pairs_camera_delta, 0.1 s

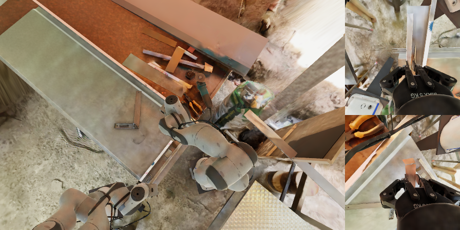R 14 75 1322, 6 46 88, 13 87 -47, 33. L -172 489 1292, 0 27 96, -78 -60 17, 17. Camera 1450, 0 -27 -96

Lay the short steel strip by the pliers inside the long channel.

R: position x=-25 y=+57 z=-18 rotation rx=+0.0 ry=-6.0 rz=-6.6 grip=-33 | L: position x=+0 y=+0 z=+0 grip=+1
